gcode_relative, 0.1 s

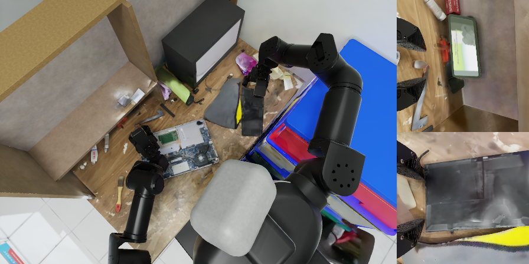R 393 -544 6, 5 -6 -100, 78 63 0, 65. L 570 45 74, 84 -6 -54, -8 -100 -1, 44. Camera 152 40 1092, 22 -19 -96, -66 -75 0

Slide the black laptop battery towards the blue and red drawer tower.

T1 G91 G1 X-3.9 Y3.3 Z0.0 A0.9 B0.4 C-0.5 S65.9
